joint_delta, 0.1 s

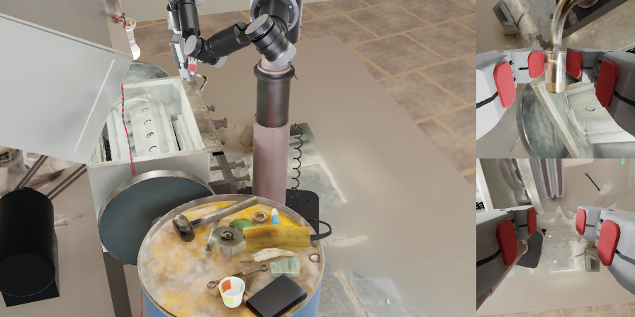R joints -24 84 -137 85 51 -118 -138, 477 -311 241, 13 4 -99, 21 -98 -1, 64. L joints -141 -114 151 -72 -46 95 111, 341 -24 147, -8 -34 -94, 16 93 -35, 24. Torso joints 207. Base. Head 14 58. Camera -84 2101 1378, 9 -79 -61, -99 -11 0

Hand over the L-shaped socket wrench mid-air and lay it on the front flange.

R500500500500500500500499 L502501501501501498501499 B500500500 E499501
